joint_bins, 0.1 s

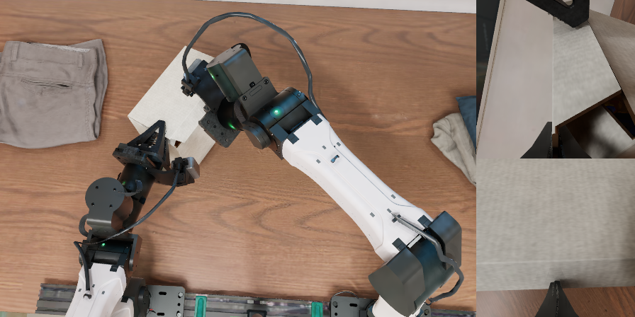R joints 44 110 102 -46 -9 -11, 348 111 229, 33 50 -80, 84 -55 0, 0. L joints -4 49 13 30 12 73, 312 199 227, 96 -26 -10, -16 -26 -95, 3. Camera 48 39 921, 29 2 -96, 6 -100 0

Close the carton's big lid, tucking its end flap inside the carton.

128 128 128 128 128 128 0 128 128 128 128 128 128 0
